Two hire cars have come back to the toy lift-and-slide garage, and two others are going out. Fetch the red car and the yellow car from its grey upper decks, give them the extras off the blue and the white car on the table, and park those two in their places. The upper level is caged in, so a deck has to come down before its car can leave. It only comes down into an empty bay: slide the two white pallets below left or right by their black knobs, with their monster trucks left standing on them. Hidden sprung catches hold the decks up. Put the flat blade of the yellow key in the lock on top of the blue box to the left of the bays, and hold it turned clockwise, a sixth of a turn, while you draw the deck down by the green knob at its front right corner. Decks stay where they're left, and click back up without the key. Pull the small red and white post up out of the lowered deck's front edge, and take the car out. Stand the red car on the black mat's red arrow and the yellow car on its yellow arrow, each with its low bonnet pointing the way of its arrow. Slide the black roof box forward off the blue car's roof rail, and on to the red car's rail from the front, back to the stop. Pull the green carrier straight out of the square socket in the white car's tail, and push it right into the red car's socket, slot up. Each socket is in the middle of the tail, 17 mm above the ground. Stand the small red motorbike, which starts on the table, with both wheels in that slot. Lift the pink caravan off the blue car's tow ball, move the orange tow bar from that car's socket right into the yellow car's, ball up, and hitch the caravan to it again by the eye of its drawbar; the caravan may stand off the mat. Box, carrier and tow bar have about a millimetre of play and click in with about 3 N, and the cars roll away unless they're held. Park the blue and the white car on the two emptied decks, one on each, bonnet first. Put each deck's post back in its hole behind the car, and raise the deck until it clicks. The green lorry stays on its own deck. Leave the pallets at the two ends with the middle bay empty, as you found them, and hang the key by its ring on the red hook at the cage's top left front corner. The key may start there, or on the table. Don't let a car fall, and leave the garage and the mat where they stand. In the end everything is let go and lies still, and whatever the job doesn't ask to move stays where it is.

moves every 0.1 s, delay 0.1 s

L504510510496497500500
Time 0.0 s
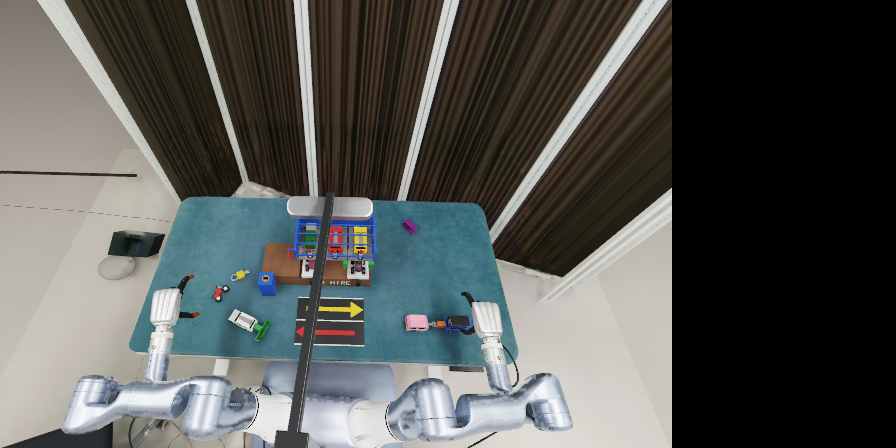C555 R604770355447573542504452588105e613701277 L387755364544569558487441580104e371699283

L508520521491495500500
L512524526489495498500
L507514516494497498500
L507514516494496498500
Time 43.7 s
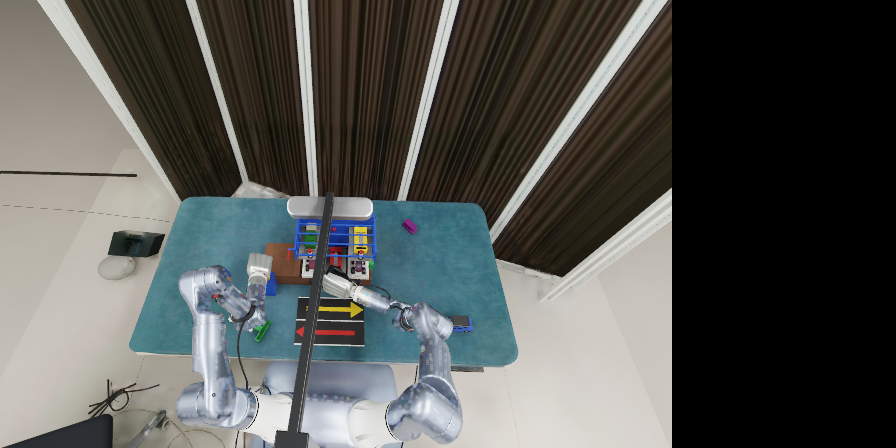C555 R500787401503571570400500504011e565721329 L435784394500600500503500600012e426683342

R497497500501499500509
R497498500
R497498500
R497498499
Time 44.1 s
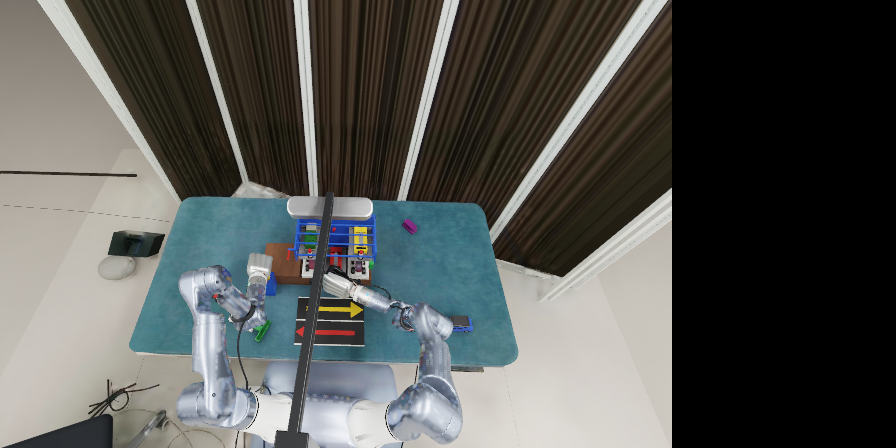C555 R500787401503571570400501504011e565721329 L435784394500600500503500600012e426683342

R497498499
R497497499
R497497499
R498497500
R498498500
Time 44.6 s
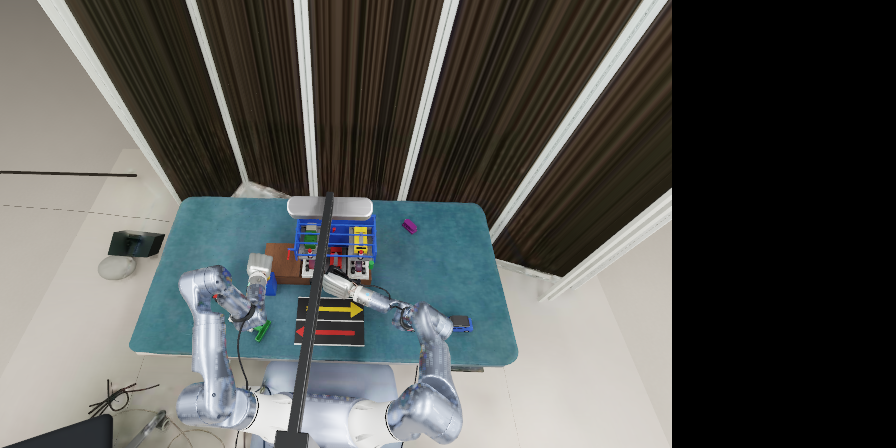C555 R500787401503571570400501504011e565721329 L435784394500600500503500600012e426683342

R498498500
R497497500
R497498499
R497498499
R497496500500500501490
R497494500
R498491500
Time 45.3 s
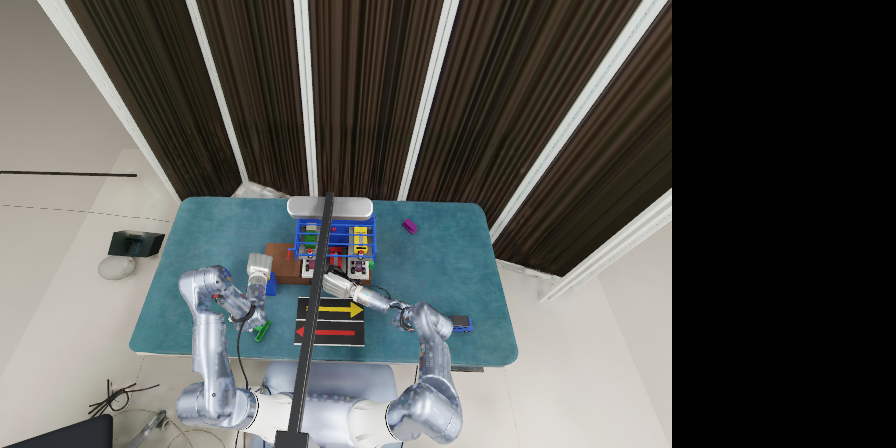C555 R500787401503571570400500504011e565720329 L435784394500600500503500600012e426683342

R498488500
R497487500
R497486501
R497490501
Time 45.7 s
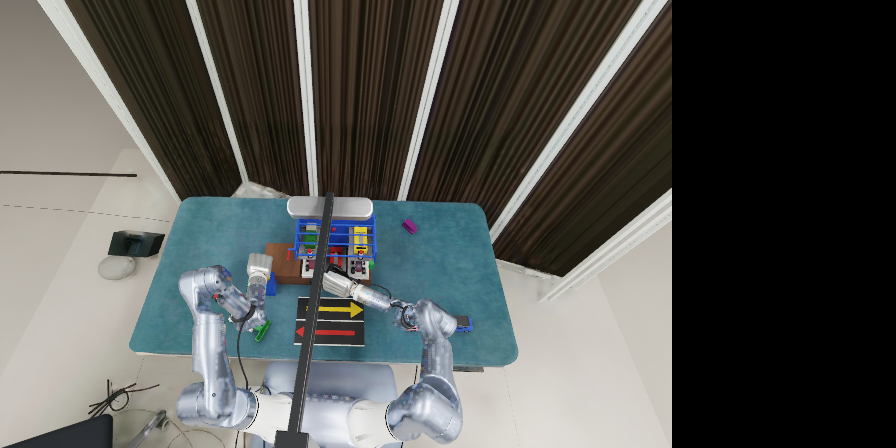C555 R500784401503571570400500504011e567718330 L435784394500600500503500600012e426683342

R497494501
R497496500
R497496500
R498497500
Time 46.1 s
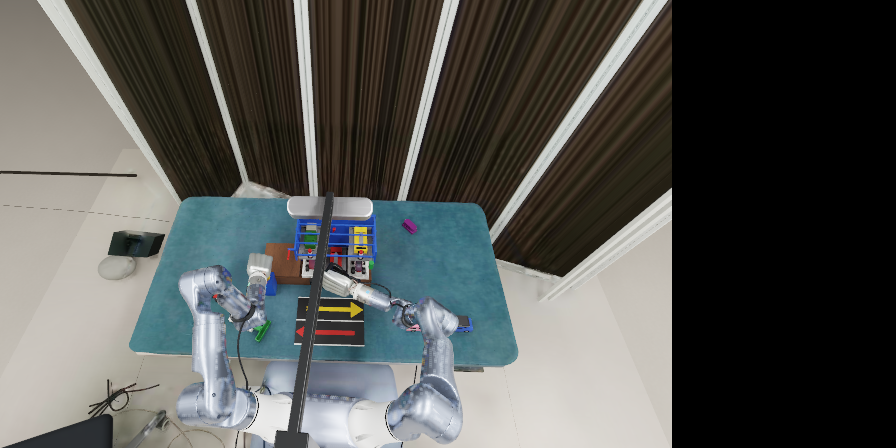C555 R500782401503571570400500504011e567716331 L435784394500600500503500600012e426683342

R499498501
R499498501
R498498500
R498498500
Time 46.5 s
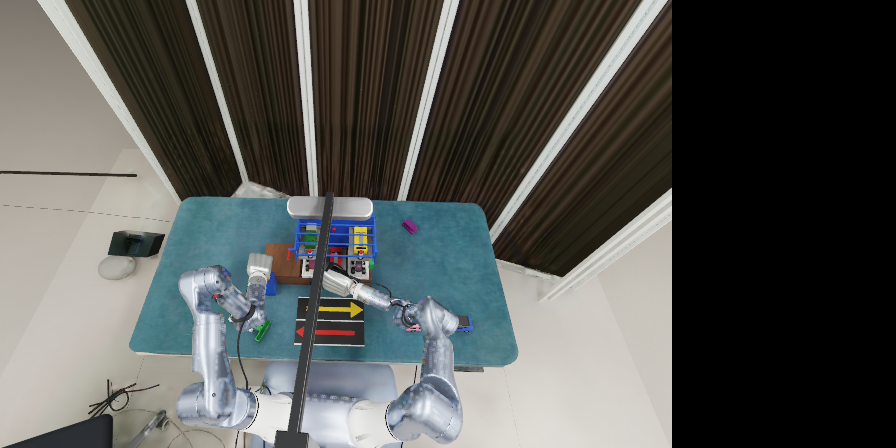C555 R500782401503571570400500504011e567716331 L435784394500600500503500600012e426683342

R498498500
R498498500
R498498500
R498498500
R498498500
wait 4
R501498490
R501496481
R505501471499503500494
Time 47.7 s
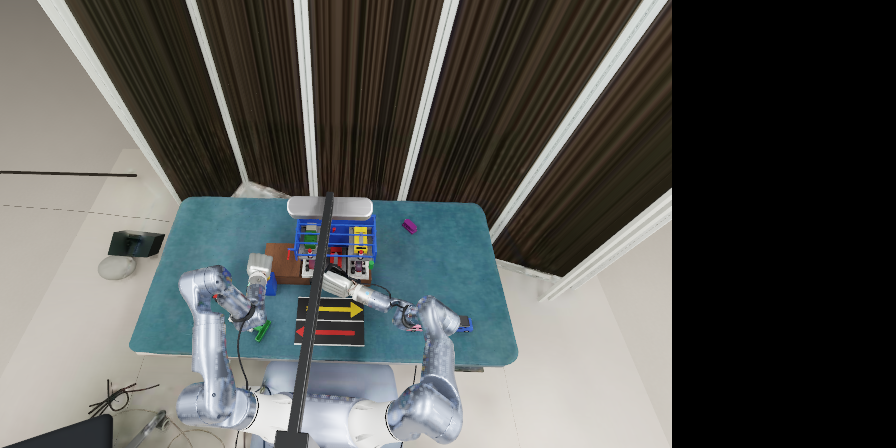C555 R499781398502570571400500503011e569715331 L435784394500600500503500600012e426683342

R509505467499506500494
R507507474497504501494
R515508481497505502494
R526509483499507501494
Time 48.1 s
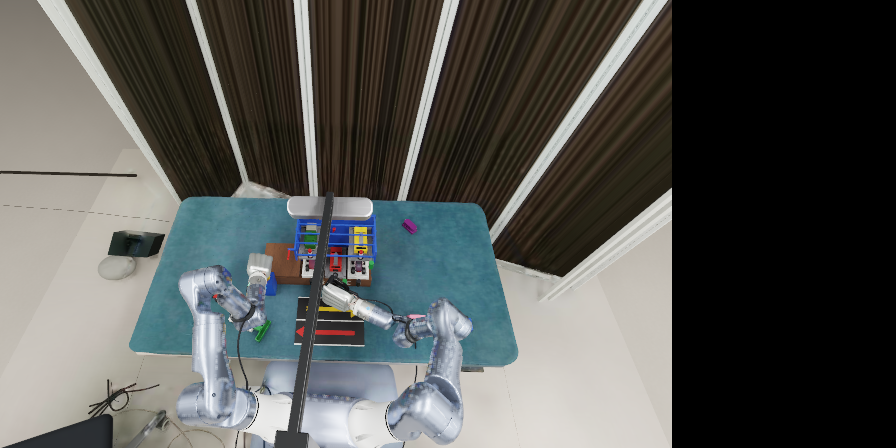C555 R502782388506570571400501508011e576715328 L435784394500600500503501600012e426683342

R527511480498507501494
R530510490499506501494
R534510500499505501494
R538510505500505499494
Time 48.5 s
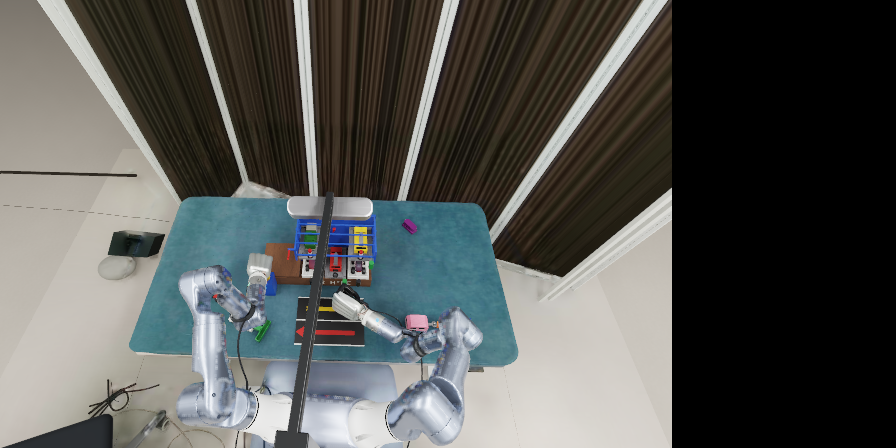C555 R512786382511571570401499516011e582718323 L435784394500600500503501600012e426683342

R538510507501505499494
R537510508500505500494
R536510509500504500494
R535510510501504499494
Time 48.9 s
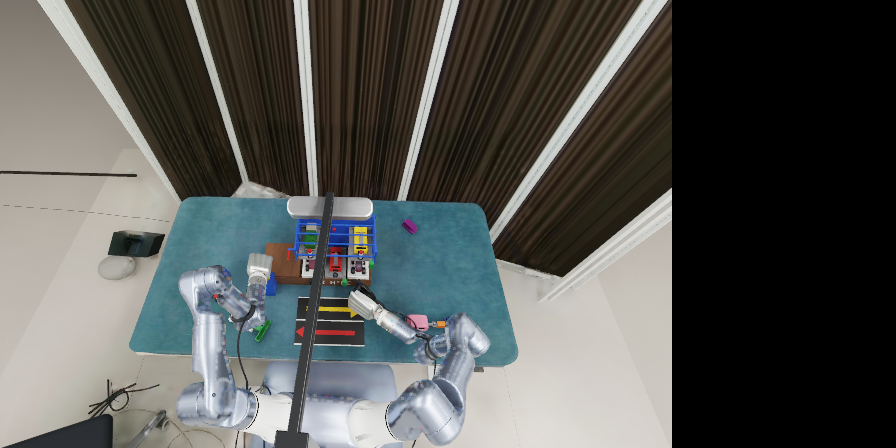C555 R527789384516571569403500523011e586720319 L435784394500600500503501600012e426683342

R535511512501505499494
R533512511500505500494
R530512512500506500494
R525512512500505500494
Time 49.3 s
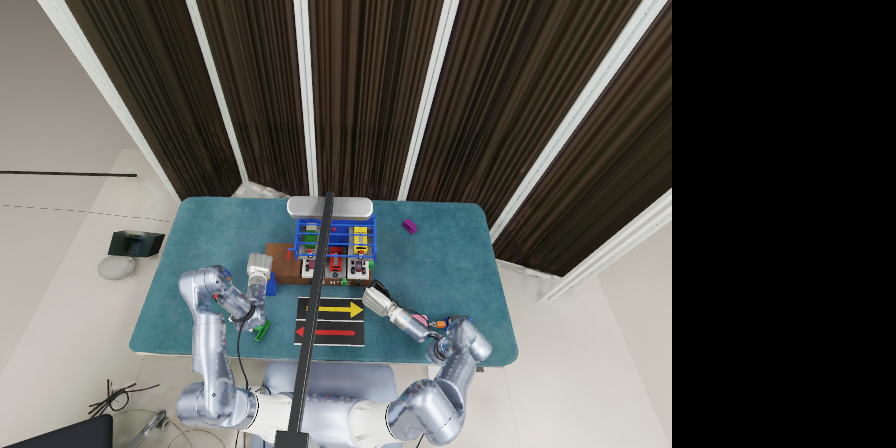C555 R541793389521571568404500529011e587723316 L435784394500600500503501600012e426683342

R519510510500504500494
R511506505
R508507503500502500494
R508508504500503500494
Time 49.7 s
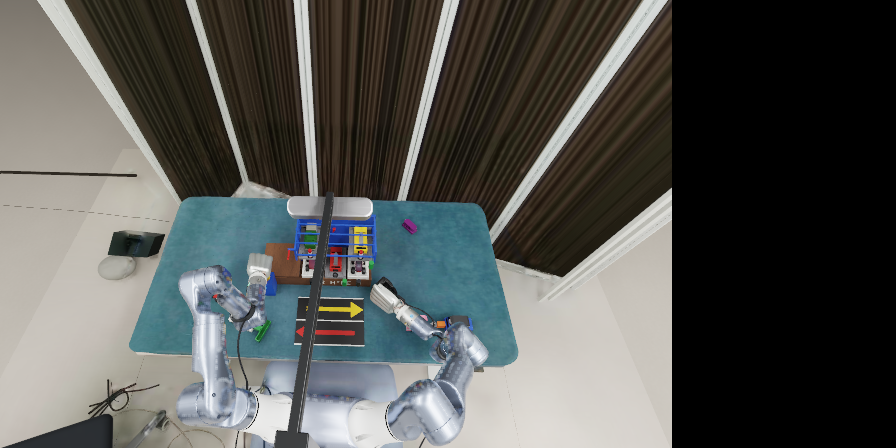C555 R548797393524571567406500534011e586726315 L435784394500600500503501600012e426683342

R508508504
R507507503
R504505501
R501506499
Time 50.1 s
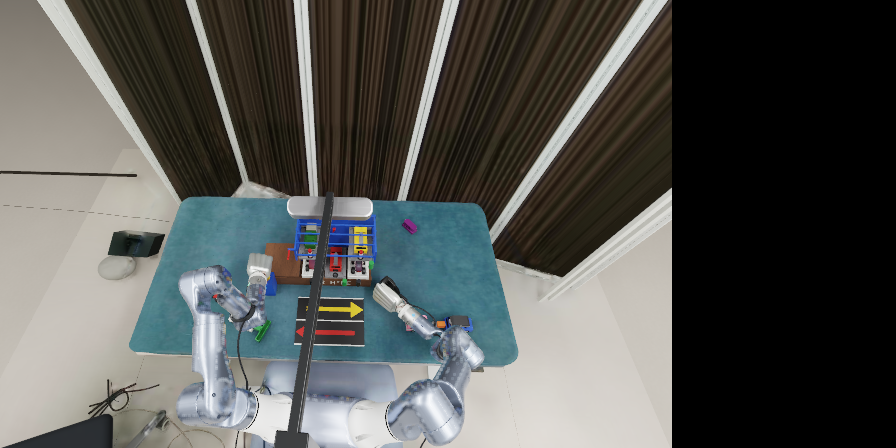C555 R551799394526570566407500536011e584729313 L435784394500600499503501600012e426683342

R500508499
R501509499500501501494
R500508499
R499506499
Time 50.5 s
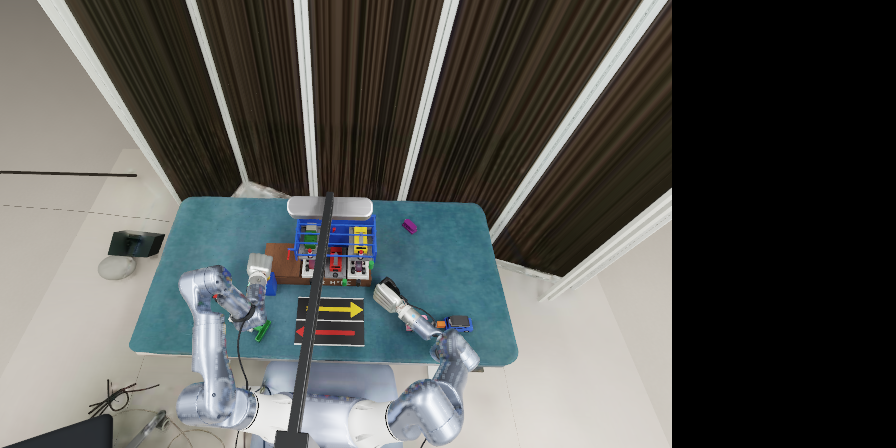C555 R552801395526570566407500537011e582733312 L435784394500600499503501600012e426683342

R500503499
R500502498
R500502498
R499502498
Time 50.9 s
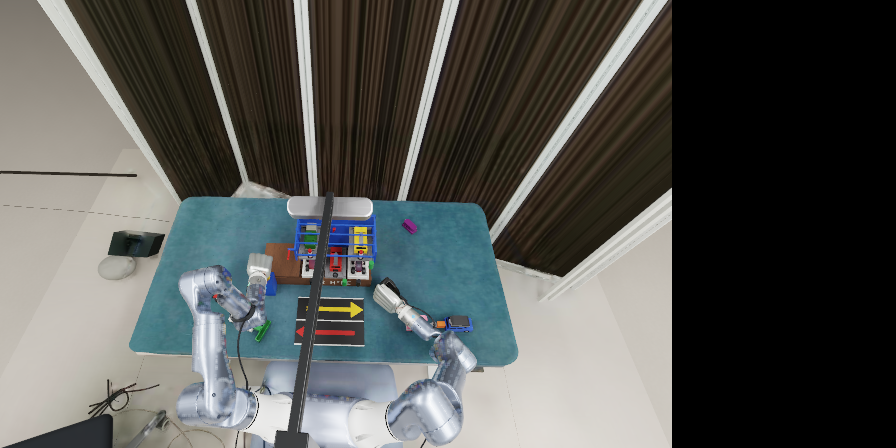C555 R552802395526570566407500537011e581734312 L435784394500600499503501600012e426683342

R499501498
hold
hold
hold
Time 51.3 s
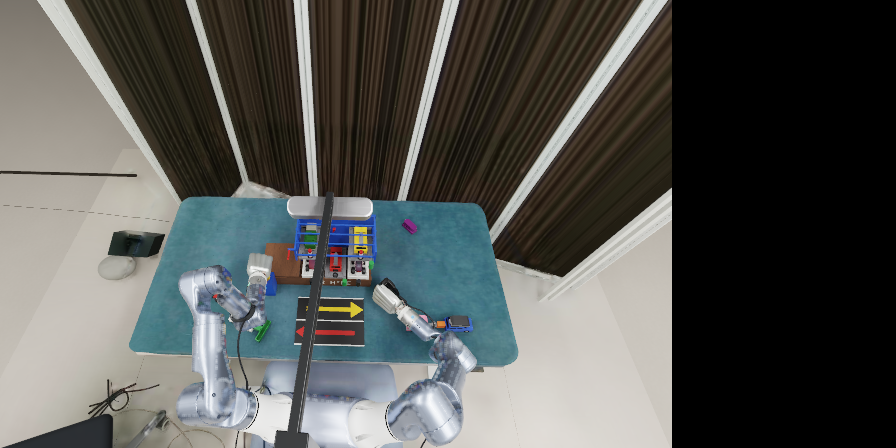C555 R551803394526571566407500537011e581734312 L435784394500600499503501600012e426683342

hold
R501501500500500500521 L501500500500501500521
R501500500500500500521 L501500500500501500521
R500500500500500500511 L501500500501500500512
L498501498500499500505
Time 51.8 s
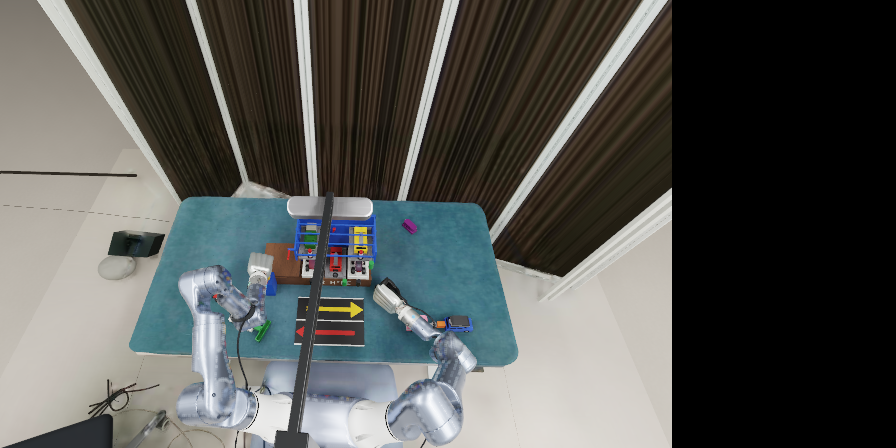C555 R551803394526570566407500537020e581734311 L436784395500600500504500600020e426683342

L498501498
L498501498
L498501498
L497501498
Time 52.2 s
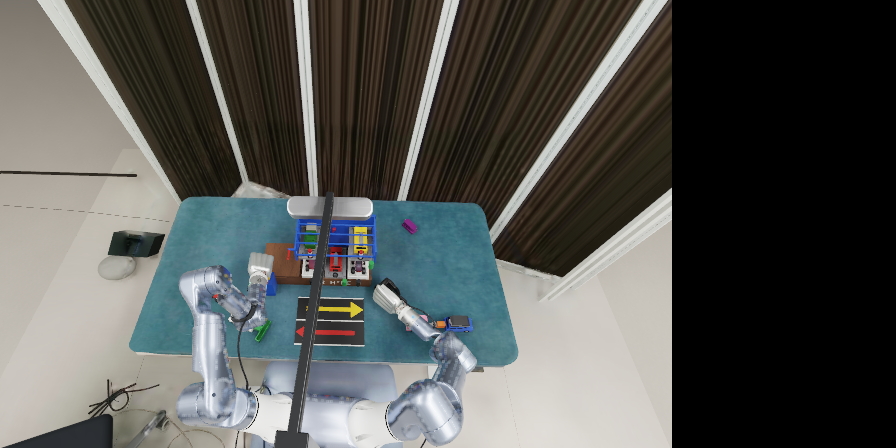C555 R551803394526571566407500537021e581734312 L436784395500600500503500600021e426682342

L497501498
R497492492500500500538 L498490498
R494484484500500500538 L498479498
R488478483499499502519 L498481501
R483475486499497502505 L498491500
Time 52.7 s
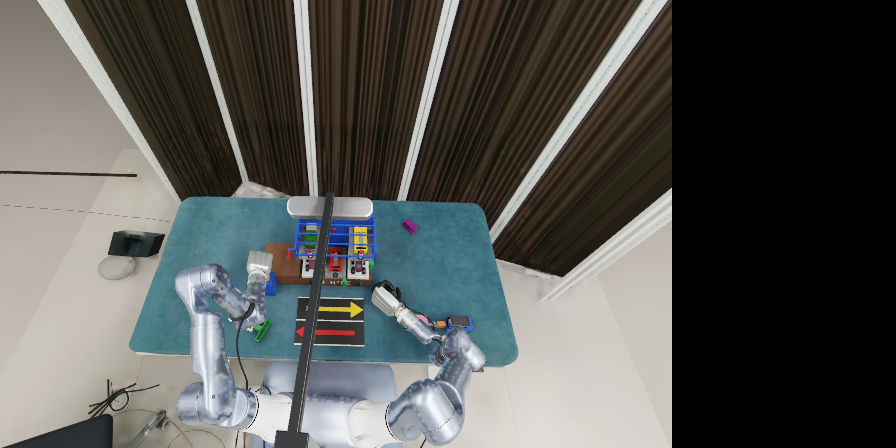C555 R549798390526569567407500536055e586729313 L436779394500600500503500600021e425678341

R486482492499497502500 L498498498
R483483497500496502500 L498499499
R476480499502493502500 L498500499
R472477500502492503500 L498501499
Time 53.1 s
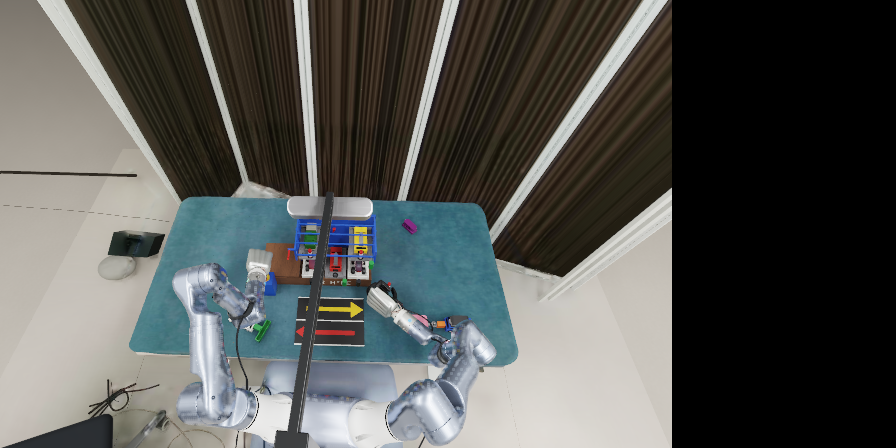C555 R542791387521570568405498531056e589721315 L436777394500600500503500600021e425676340

R470480501502493502500 L498501499
R467484503502493500500 L498500499
R466487502502493500500 L498500499
R466492504502494499500 L498501499
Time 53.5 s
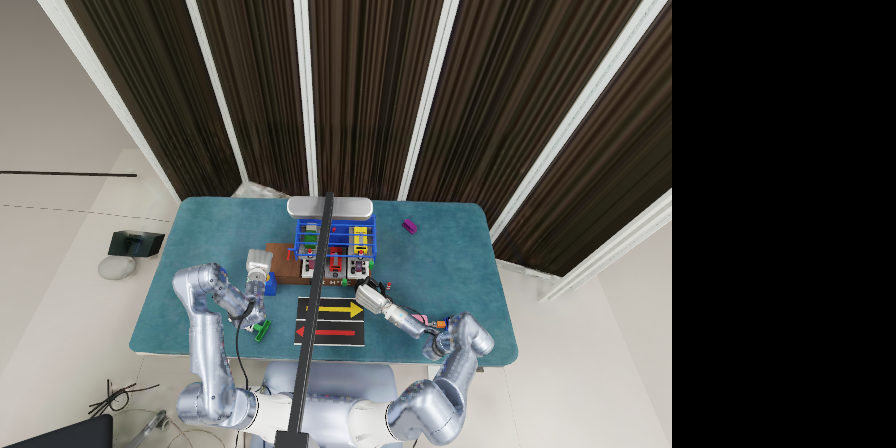C555 R530783388513568572402496521056e587717320 L436777394500600500503500600021e425676340

R464496506501494498500 L498501500
R462499506500495498500 L498500500
R464500508499495499500 L498500500
R466501509497494499500 L498500500
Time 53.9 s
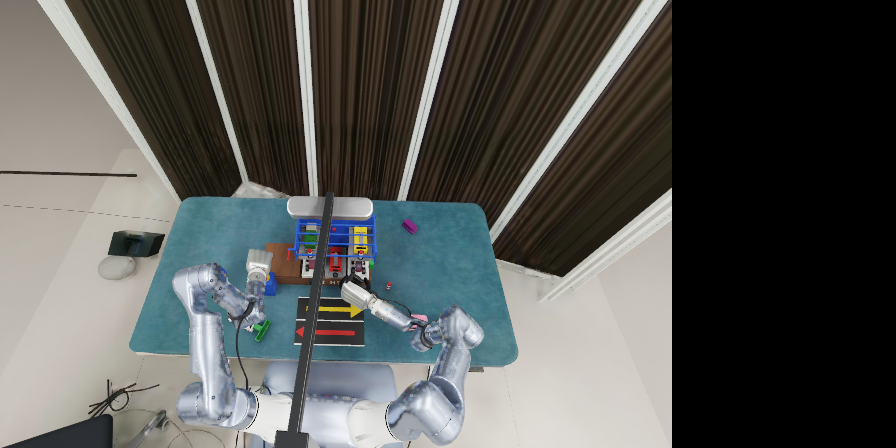C555 R516781391509567574401498513056e581716324 L436777394500600500503500600021e425676340

R470501510497494499500 L498500500
R478500508498496499500 L498500500
R484502508499497499500
R487503509
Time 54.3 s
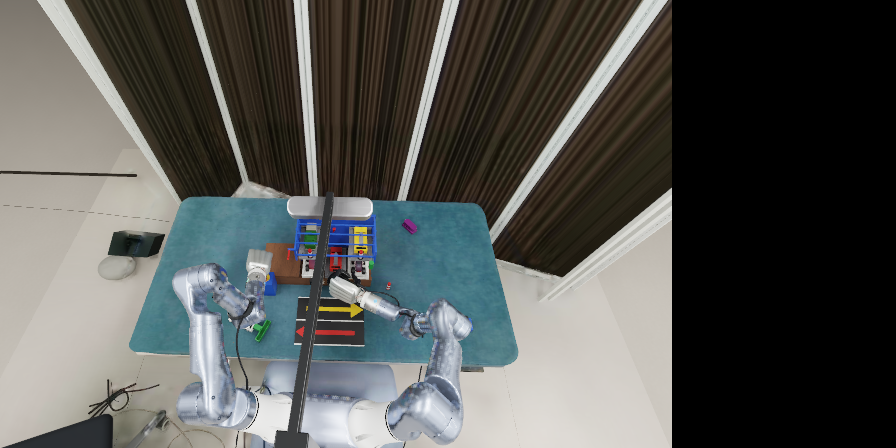C555 R506782395504570572400499507056e574715328 L436777394500600500503500600021e425676340

R489503509499498499500
R491503507
R493502506500498499500
R493503504
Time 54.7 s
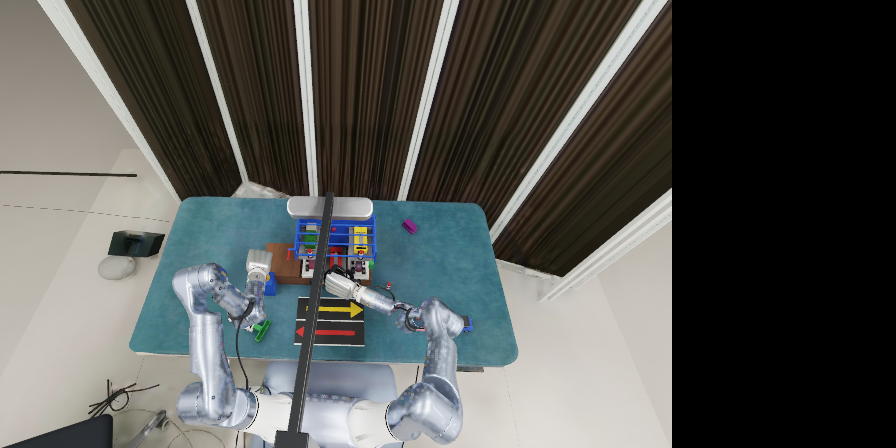C555 R503782399503571571400500505056e570716330 L436777394500600500503500600021e425676340

R493502504499499500500
R493501504
R493502504499498500500
R495502502
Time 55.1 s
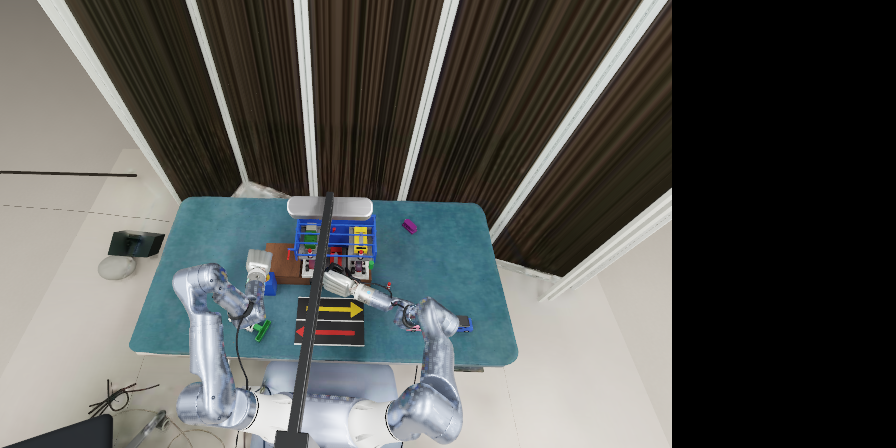C555 R501783401502572570400499504056e568717330 L436777394500600500503500600021e425676340

R498500501
hold
R498500499
R498500499
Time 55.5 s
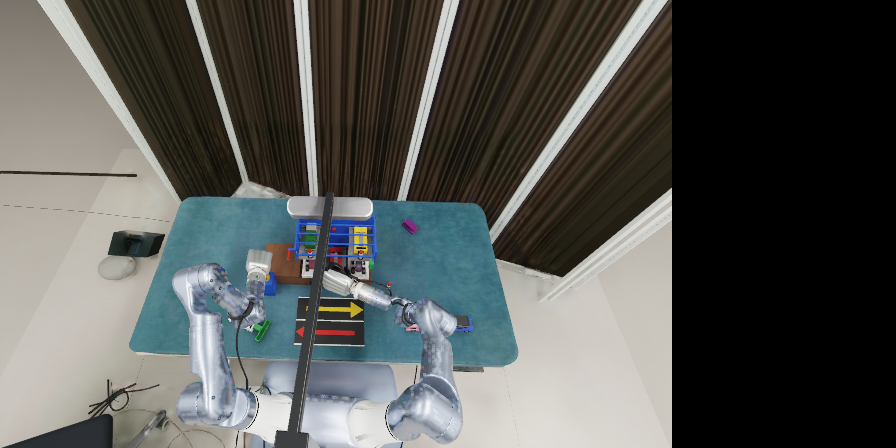C555 R500783402502572570400500503056e566717330 L436777394500600500503500600021e425676340

R498500499
R498500499
R498501499
R498501499
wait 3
R499502506
R499503513
R500503514
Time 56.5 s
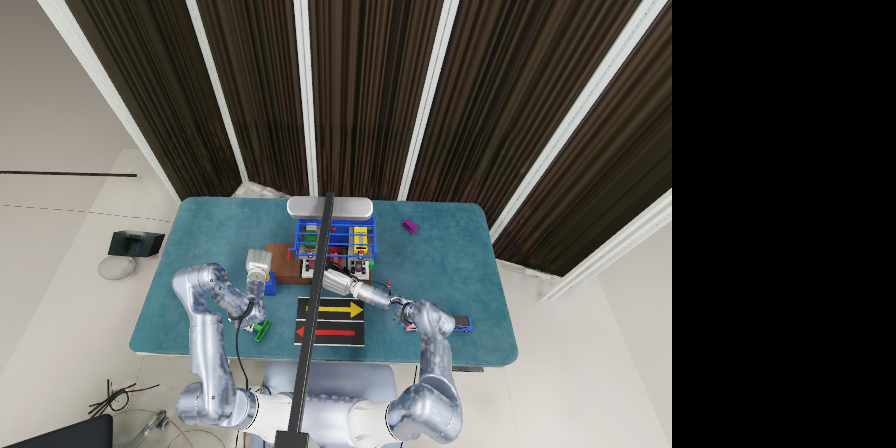C555 R500784403501573569400499503056e565718330 L436777394500600500503500600022e425676340

R500502511
R499502507
R499501504
R499501501500500499468
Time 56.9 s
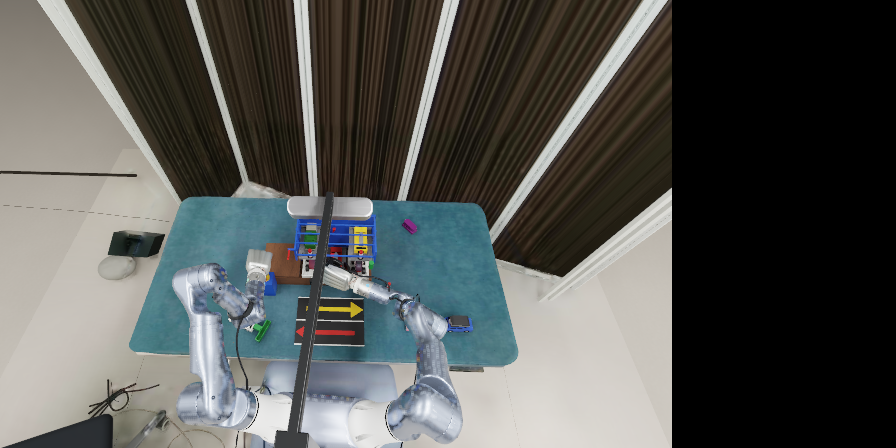C555 R500785407502572569400500503056e562722330 L436777394500600500503500600022e425676340

R500500500500500499468
R501499501500500500489
R502499502500501500492
R501500501501501500492
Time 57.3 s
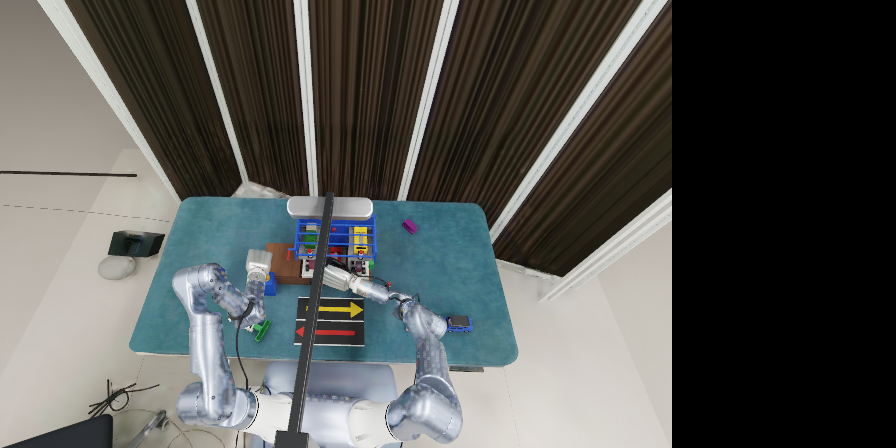C555 R499785407502572569400500502040e561722330 L436777394500600500503500600022e425676340

R501500501500500500492
R502497501
R502493501
R501493494
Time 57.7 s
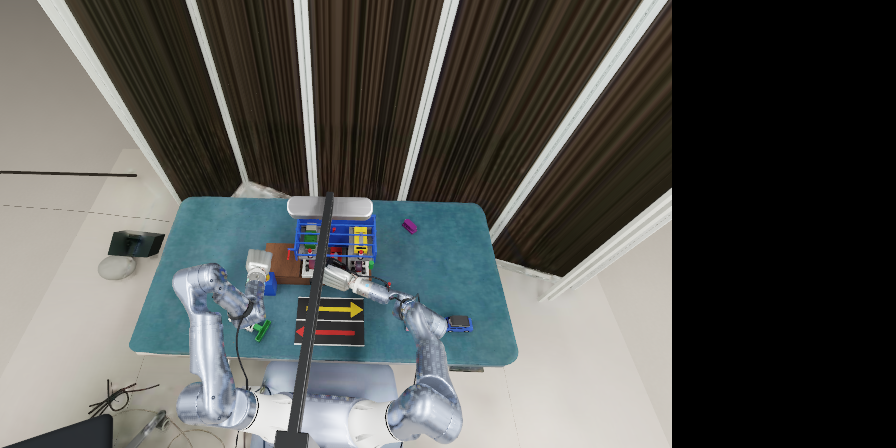C555 R500785407501572569400500502040e562721330 L436777394500600500503500600022e425676340

R501493489
R501496479
R503497474
R502499473
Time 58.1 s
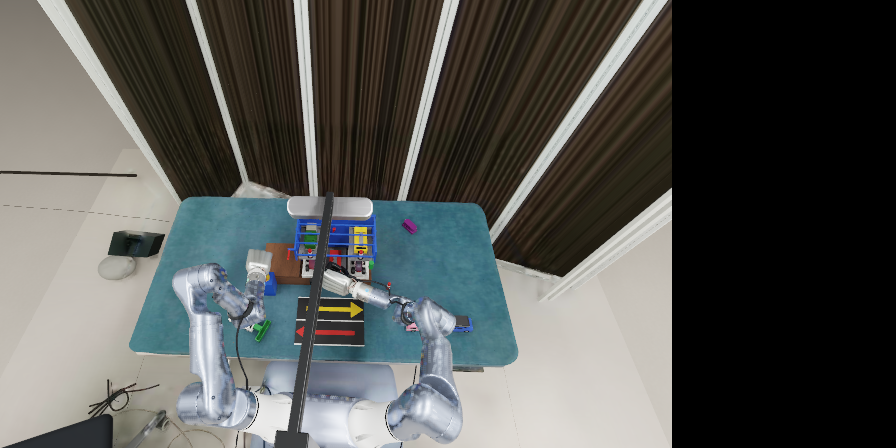C555 R499782400502571570400501501040e567716331 L436777394500600500503500600022e425676340

R502499477
R502498482
R502499491
R502499494
